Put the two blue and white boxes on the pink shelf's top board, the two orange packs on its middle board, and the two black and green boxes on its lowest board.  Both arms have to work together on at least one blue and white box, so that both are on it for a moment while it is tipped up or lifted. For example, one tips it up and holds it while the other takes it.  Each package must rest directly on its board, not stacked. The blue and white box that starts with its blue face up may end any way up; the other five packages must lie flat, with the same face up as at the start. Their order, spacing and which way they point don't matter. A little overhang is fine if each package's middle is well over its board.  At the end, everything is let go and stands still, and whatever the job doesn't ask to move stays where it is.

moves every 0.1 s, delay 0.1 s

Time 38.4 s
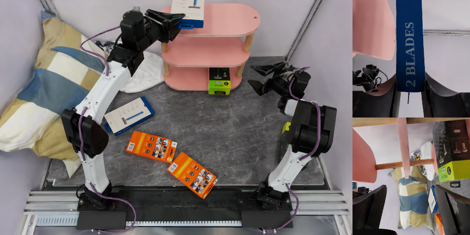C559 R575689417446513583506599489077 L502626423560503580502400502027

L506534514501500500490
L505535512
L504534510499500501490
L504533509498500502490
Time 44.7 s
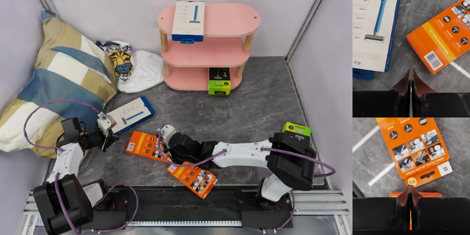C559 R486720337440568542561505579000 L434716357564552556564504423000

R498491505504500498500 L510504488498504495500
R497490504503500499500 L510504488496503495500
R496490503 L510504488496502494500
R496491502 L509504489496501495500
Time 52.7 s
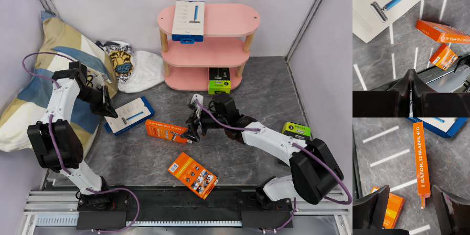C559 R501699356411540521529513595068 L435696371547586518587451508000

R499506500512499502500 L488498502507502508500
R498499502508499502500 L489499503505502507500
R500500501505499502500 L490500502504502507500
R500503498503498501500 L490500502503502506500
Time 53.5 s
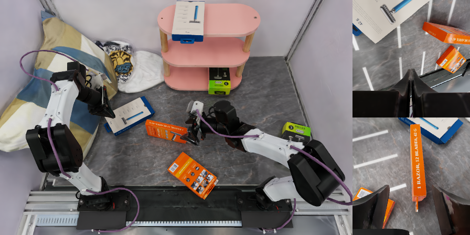C559 R501701356410535526528500596068 L433696371542588522590457504000

R499499497 L498497501
R499500497 L499498501
R500500498
hold
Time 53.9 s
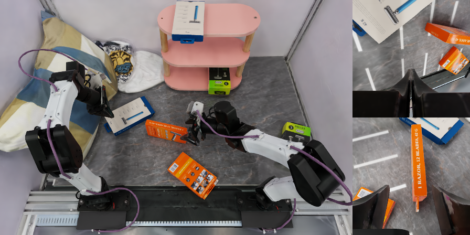C559 R501701356410535525527500596068 L432696371540589523591458503000

hold
hold
hold
hold
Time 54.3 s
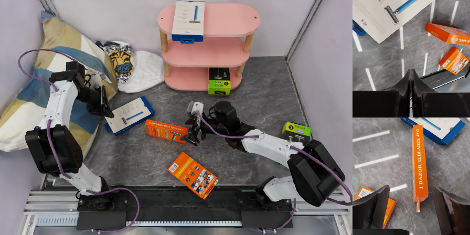C559 R501701355409535525526500596068 L432696371540589523591458503000

hold
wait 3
R499502511501499501500
R498504522502497502500
R495515523503498502500
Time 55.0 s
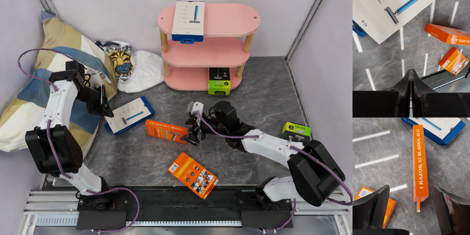C559 R501702356409535524525500597068 L431695371540589523591458503000

R492523523504499502500
R489526515505499503490
R490530510505499503490
R493530504502500501478
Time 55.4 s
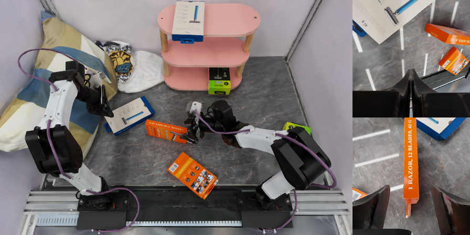C559 R500710361409535523525501597063 L431695371540589523591458503000

R494524501501500501485
R494511501502499501470
R495505502502500501480
R496505501501500500469
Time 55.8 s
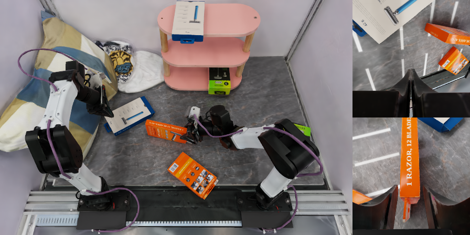C559 R499717361409535523525501597034 L432695371540589523591458503000

R497506500501500500483
R497507500500500500486
R498508500500500499487
R499508498498500499486
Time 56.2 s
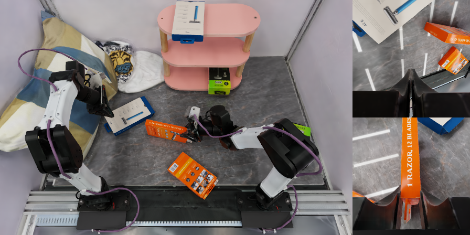C559 R499717361409534523525500597023 L432695371540589523591458503000

R500507497497500498490
R502500498497501496490
R504493499497502495490
R500477501505505490490
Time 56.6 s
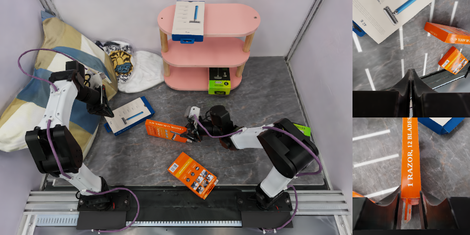C559 R499717361409535523525501597023 L432695371540589523591458503000

R494462505514508486490
R483443508525510483490
R477432511531511482490
R480430514534514481490
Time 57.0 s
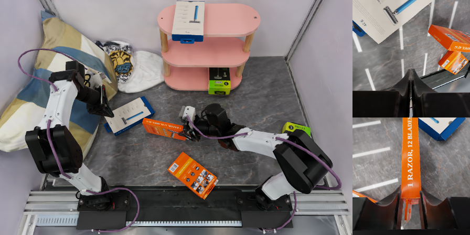C559 R496706359413541530526487596023 L432695371540589523591458503000

R486432517534517480490
R495437520533519479490
R502437523533521479490
R509438527533522480490
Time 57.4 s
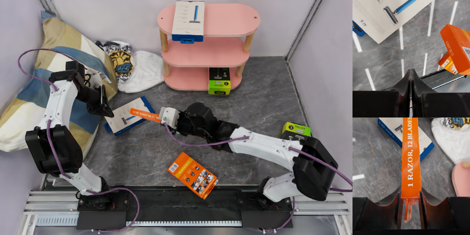C559 R487687359422541548528454584023 L432695371540589523591458503000

R512440529532524480490
R516447532531525479490
R518453534529526479490
R522458536527528479490
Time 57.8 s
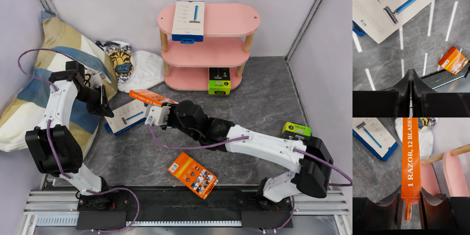C559 R487671364438535570529427562023 L432695371540589523591458503000

R525459538526529479490
R526460541524530480490
R527463543523531481490
R529466548522533482490
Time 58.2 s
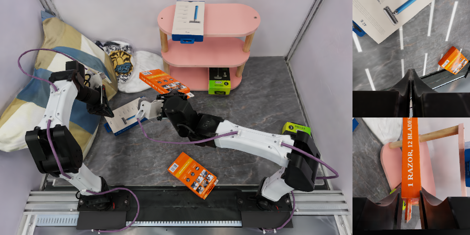C559 R491664374461529588522410539023 L432695371540589523591458503000

R530469552521534483490
R533473558519536484490
R533477561518537485490
R529484564515536487490
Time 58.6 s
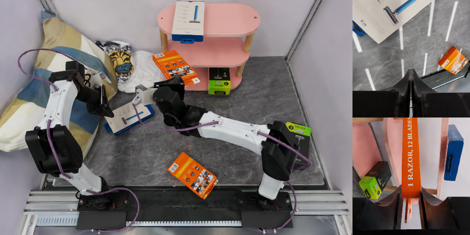C559 R496661390490519598509402519023 L432695371540589523591458503000

R525491567513535488490
R519494562510527493490
R516496556507519498490
R513492533505511501490
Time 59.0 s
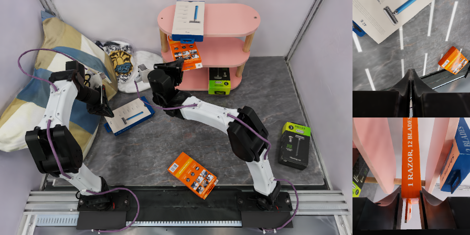C559 R500664412518509598498400509023 L432695371540589523591458503000

R509486515505507503490
R506486502504505503490
R503488500504504503490
R502488499504504504490
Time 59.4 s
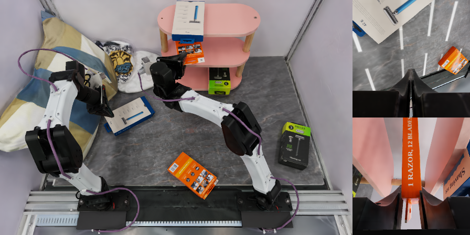C559 R503664418523507597497400508023 L432695371540589523591458503000

R503488499504504504490
R502490499504504504490
R502496499502503502490
R500502500
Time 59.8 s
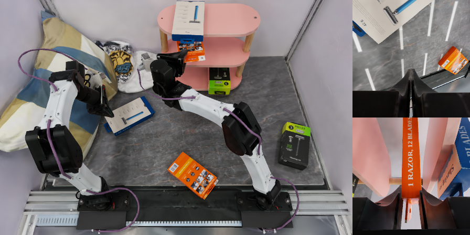C559 R504660418526504597501400504023 L432695371540589523591458503000

R499505500
R498505501
R498502500
hold
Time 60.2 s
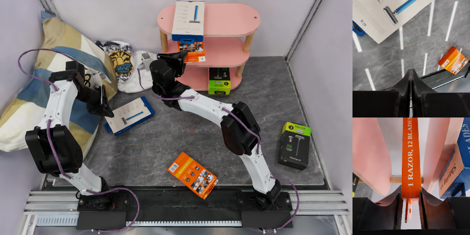C559 R504661418528504596500400504023 L432695371540589523591458503000

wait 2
R498510506501499501490
R498521513
R497533518
R497541521
R499540520
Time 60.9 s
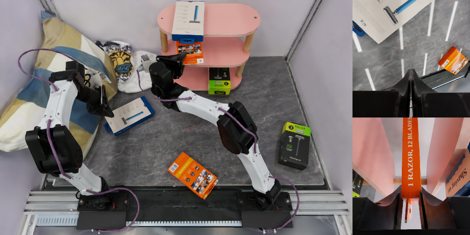C559 R502667420527504596501400504023 L432695371540589523591458503000

R502534519
R505526515
R505522511
R504519508
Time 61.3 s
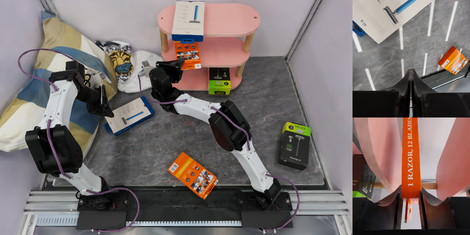C559 R501677424528504596500400504023 L432695371540589523591458503000

R504520506500499500490
R505520505499499499514
R505520504498499498514
R506518504498499498536
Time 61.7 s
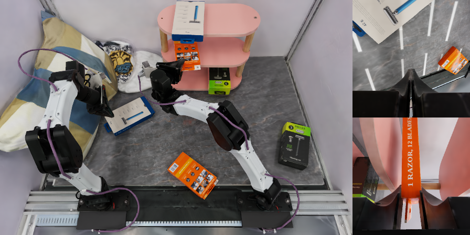C559 R501679424528503596502400503029 L432695371540589523591458503000

R506517504498499498525
R505517501498499498529
R504517498498500498513
R502516489498500498509
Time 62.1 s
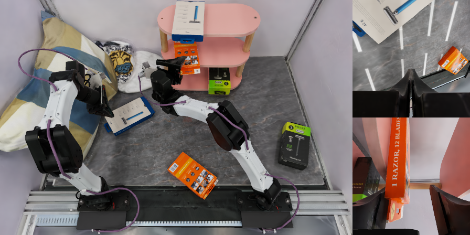C559 R501680424528503596503400502066 L432695371540589523591458503000

R500515481498500498500
R498514470498500498500
R494506460
R490496455500500500500
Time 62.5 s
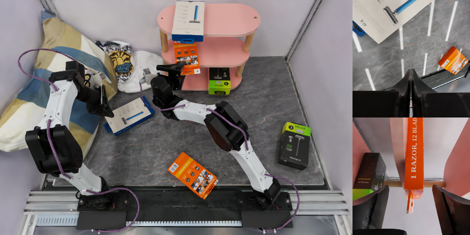C559 R500687420528505596499400505070 L432695371540589523591458503000

R490487455501499502500
R497484468502500503500
R505487481502501503500
R510492492501503503500
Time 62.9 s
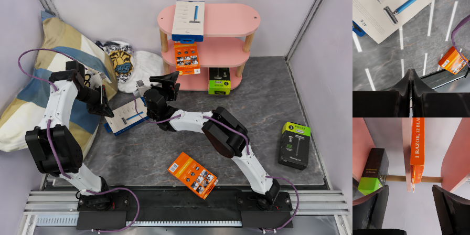C559 R495686409524505597498400505070 L432695371540589523591458503000

R512495497500503502500
R511496497
R510496498
R509496498
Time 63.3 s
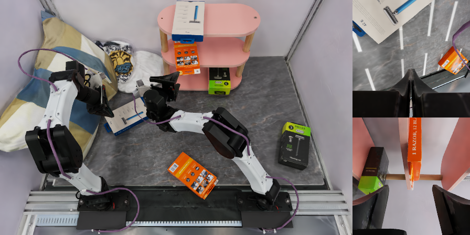C559 R495685408526504597500400504070 L432695371540589523591458503000

R506497498
R503499499
R502502501
R501504501
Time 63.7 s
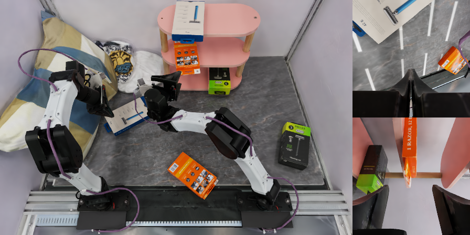C559 R497684407526504596502400504070 L432695371540589523591458503000

R500504501
R500503501
R500502501
R500502501
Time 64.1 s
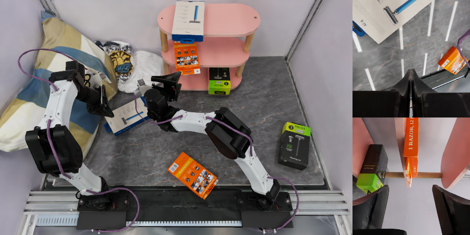C559 R497684407526505596501400505070 L432695371540589523591458503000

R500502501
R500502501
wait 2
R498507486 L504500499
R497511471499499501500 L507500499501500499500
R502522448492493503500 L519506494500501497500
R504524431487486507500 L529511489499503495500
R507519419482479510500 L541517482497505494500
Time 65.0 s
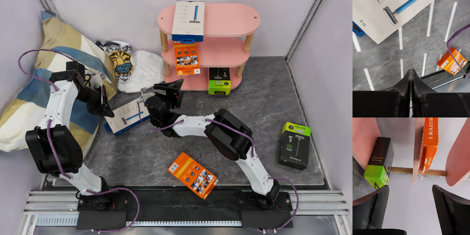C559 R500692399525510596496401511070 L433697371541588522590457504000

R508518418479476512500 L546515479498505492500
R511527419475475511500 L547514478499505491500
R513537419471474508500 L547513478498504490500
R515543417468472505488 L548513477498504489500
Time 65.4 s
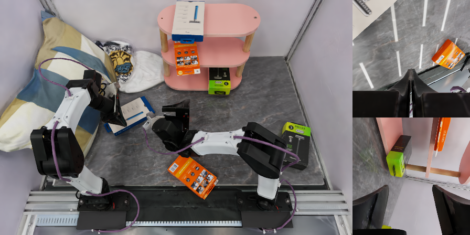C559 R505694375502528596501404528070 L445703364547587513588452502000

R517542415466472504488 L550513476497505489500
R519539413465472504475 L550513473496505488500
R520536412464473503483 L550511473496505487500
R522535411464474502471 L549510471495505486500
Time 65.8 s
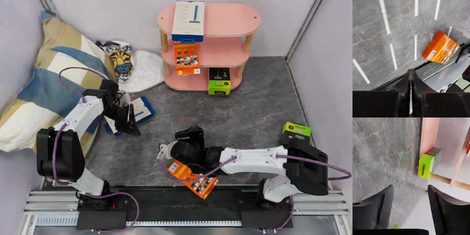C559 R512703351475553581495416554050 L459709355555583504583445500000

R523534410464475501481 L549509470495505486500
R522533409465477501471 L548507470495505486500
R522531409466479500483 L546506470496505486500
R519530410468480500479 L542506472496505487500
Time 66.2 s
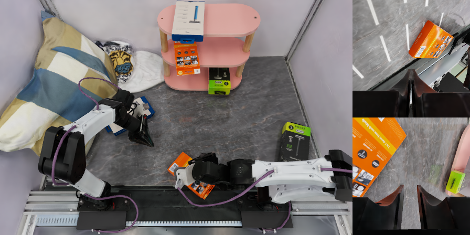C559 R518708326453570553484434573016 L473714346563577494578437500000

R517529411469481500490 L538508472496506487500
R515529428474484499495 L529510477496505489500
R512528445479487498500 L520514480495505491500
R509521468486493497500 L512512487495503494500
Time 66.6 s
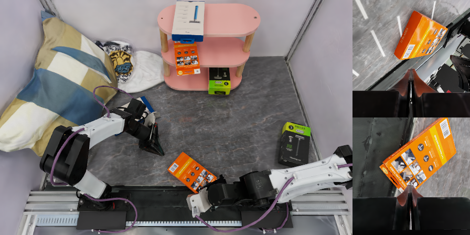C559 R522714302442578522469454583000 L482718338569571486572430499000

R504513480491495497500 L507508491497502496500
R500505487495497499500 L505502493499502497500
R499503490497497499500 L504500493500502497500
R499503492497498499500 L503500492499502498500
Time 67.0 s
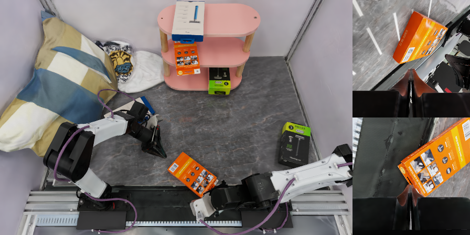C559 R524718298443581514466461586000 L484720337571569484570429501000

R499503493498498499500 L502500492
R499502494 L502500493
R498501496 L501500496
R498500498
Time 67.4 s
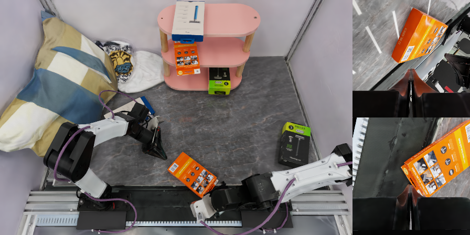C559 R524718296443581512465463586000 L485720335571568482569428501000

hold
R498499500
R498498500
R498498500
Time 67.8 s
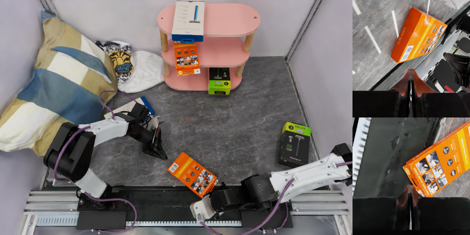C559 R524719296444582512464463586000 L485720335571568482569427500000

hold
hold
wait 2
R493509500500500503500 L502513504503500499500
R488519500499500505500 L505527508505501498500
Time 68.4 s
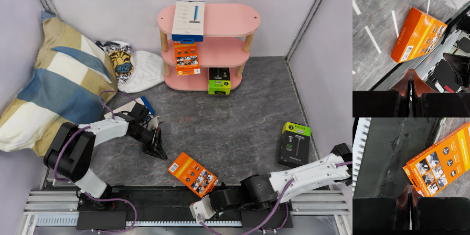C559 R524719296444582512464463586000 L485720335572568482569427500000

R490532501499500504500 L504539506503500498500
R496540503500500501500 L504547504501500499500
R497529504 L504535500500500500500
R495516505500499501500 L506519499500500500500
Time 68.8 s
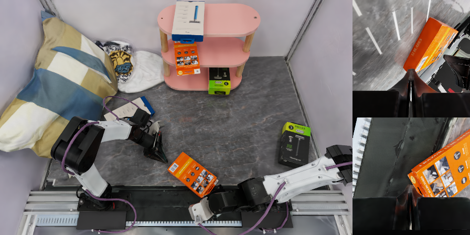C559 R523728296444582511464463586000 L485731334571568482569427501000

R490504506 L509507500
R488500506500498502500 L510504499
R488502508 L509504495
R486501510 L509504492
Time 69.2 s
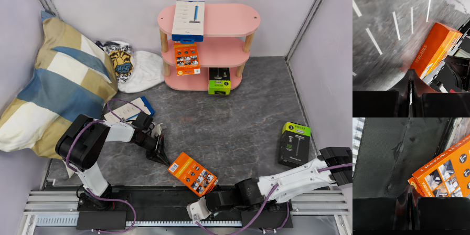C559 R522732297443582511465464586000 L487733333572567482568427499000

R486500509 L506504492
R487499507500498501500 L504504493499498502500
R490496505497500502500 L501499491495497506500
R494493503493502502500 L499495490491496509500
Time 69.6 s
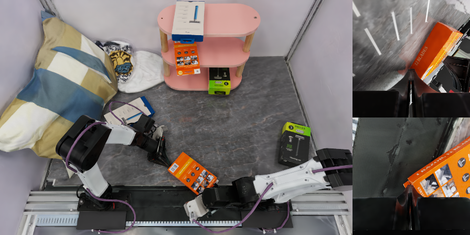C559 R520732298445583510464466587000 L488734332572567483568427500000

R495482503486504504500 L498488489484493513500
R497473502479505505500 L498480488479490516500
R496463506473507508500 L499474490474486519500
R492454508468508512500 L499471492471482521500
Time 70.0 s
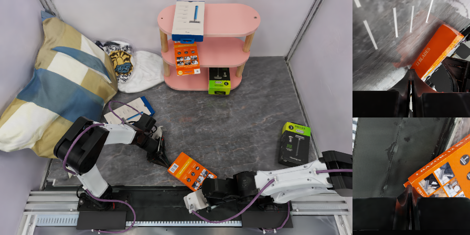C559 R521731299446584500469480593000 L488732331567572480574434512000

R492454513466508514500 L497471492467478522500
R492455516465507515500 L496472491464476523500
R493457523465506516500 L495472491461473523500
R491458528465505517500 L495471495459471522500
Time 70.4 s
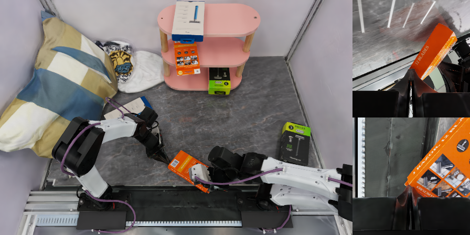C559 R524722304441578481489515598000 L487724332557578474580455541000

R490461533465506518500 L495473498458470521500
R489463535466507518500 L496476500456469520500
R489467536468508517500 L497480501456471518500
R488467536469509516500 L498481502456472516500
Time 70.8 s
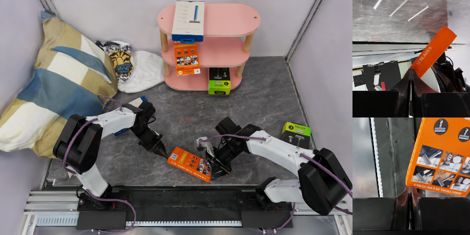C559 R526717314435566462506554584000 L486718334551579465569486571000

R489471534469510514500 L500482505457475512500
R490474533469512513500 L503482507459476510500
R491478530472514512500 L505484508461479507500
R493481528474516511500 L505485509464482506500
